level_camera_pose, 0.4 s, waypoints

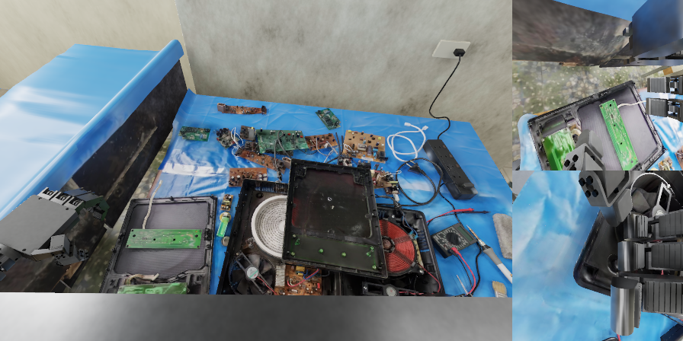R 406 709 73, -31 95 6, -29 -4 -96, 0, tips -62 -84 119, -58 -90 114, -31 -92 92, -6 -90 64. L -413 546 241, 0 100 -5, -18 5 98, 78, tips -58 69 138, -74 156 130, -52 182 130, -11 105 32. Base. Camera 761, -1 78 62, 100 1 0
R602677268469595506471496404000t500500500i500500500m500500500r500500500 L397637310500600495482505598078t500500500i500500500m500500500r500500500 B500500500

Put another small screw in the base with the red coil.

R601678268469595505471496404000m500500499 L397637310501600495482505598078i500499500m500499500
